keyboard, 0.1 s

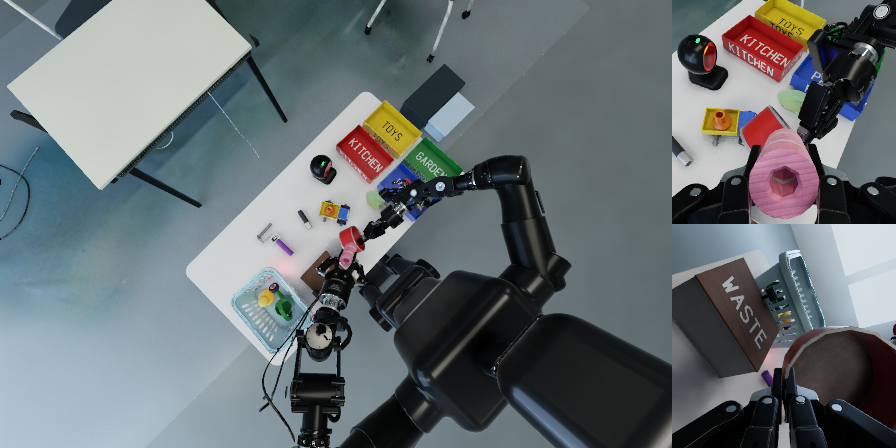R 89 834 19, -74 31 -60, -46 -88 11, 6. L 36 700 -25, 28 65 70, 96 -15 -24, 37. Camera 1047, 0 100 10, 100 0 0

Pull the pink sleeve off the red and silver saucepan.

R> d1 f1 w1 x6 L> a1 r3 q1 l1 x37
